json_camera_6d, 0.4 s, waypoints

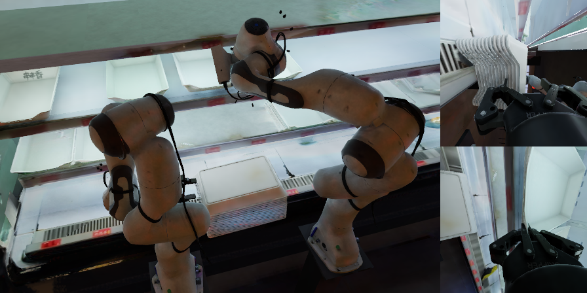R 53 -251 1210, -15 28 95, -20 -95 25, 7. L -95 167 1232, 96 -10 25, 9 -75 -65, 88. Camera 1135, 0 -74 -67
{"right": {"position": [0.053, -0.251, 1.210], "rotation": [-0.968, 0.154, -0.200, -0.203, -0.947, 0.250], "gripper": 0.007}, "left": {"position": [-0.095, 0.167, 1.232], "rotation": [-0.252, -0.651, 0.716, 0.088, -0.752, -0.653], "gripper": 0.088}}

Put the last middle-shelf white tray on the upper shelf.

{"right": {"position": [0.044, -0.260, 1.222], "rotation": [-0.964, 0.166, -0.210, -0.211, -0.953, 0.217], "gripper": 0.000}, "left": {"position": [-0.094, 0.166, 1.230], "rotation": [-0.248, -0.653, 0.715, 0.089, -0.751, -0.655], "gripper": 0.088}}
